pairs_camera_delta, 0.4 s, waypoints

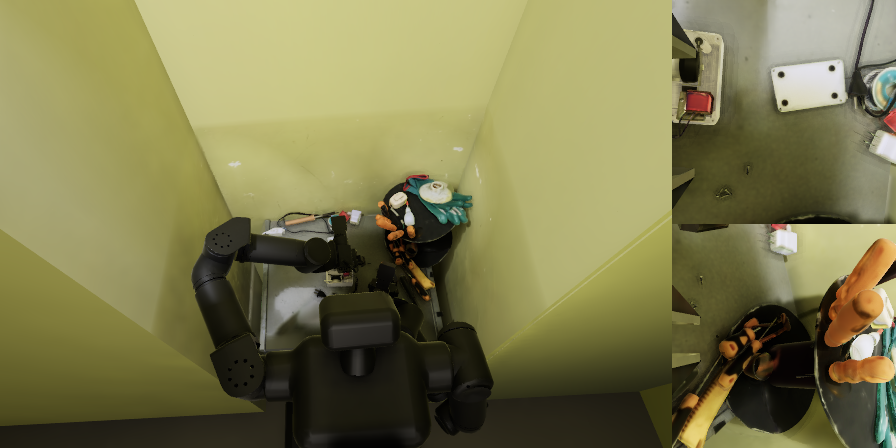R 167 170 1268, 29 -36 89, 94 27 -20, 23. L 38 139 1323, 11 28 95, 99 -14 -7, 79. Camera 1303, -2 -53 -85

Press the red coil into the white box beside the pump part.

done
